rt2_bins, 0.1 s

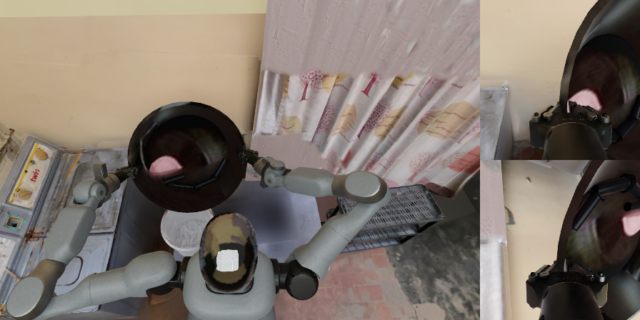R 588 -7 530, 73 57 -39, -51 82 25, 12. L 490 434 518, 79 -28 -54, -17 -95 25, 12. Camera -176 -17 1560, 56 0 -83, 2 -100 2

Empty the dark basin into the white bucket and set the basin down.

0 128 132 128 128 127 128 255 127 132 127 128 126 128 255
